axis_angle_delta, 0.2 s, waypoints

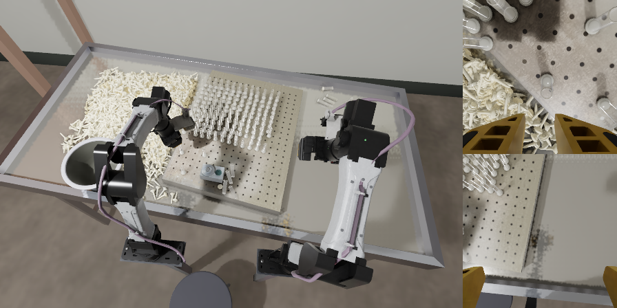R 272 -272 351, 45 0 -89, 1 -100 1, 94. L 392 215 159, 18 -14 -97, -80 -59 -6, 21. Camera -103 -25 958, 49 2 -87, 8 -100 2

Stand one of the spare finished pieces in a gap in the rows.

right rotation: 0.27 -0.96 0.05 0.1
left position: 0.2 -0.7 -2.0; rotation: 0.35 0.93 -0.13 3.3; gripper: 2.2
